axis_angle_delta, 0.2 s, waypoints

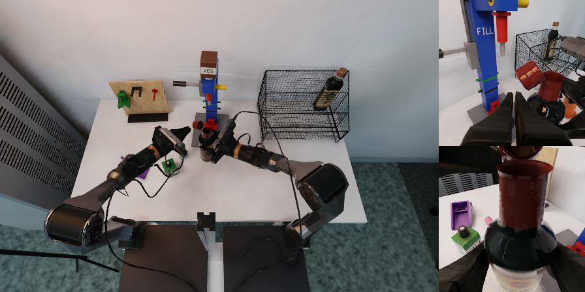R 314 30 175, 46 80 -37, 87 -49 2, 62. L 320 101 247, 70 -69 -17, -70 -71 -1, 0. Camera -110 0 965, 46 -2 -89, 0 -100 2

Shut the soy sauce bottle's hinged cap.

right rotation: -0.44 0.81 -0.39 0.1; gripper: 4.8
left position: 1.0 -1.1 -0.5; rotation: 0.87 -0.47 0.12 0.1
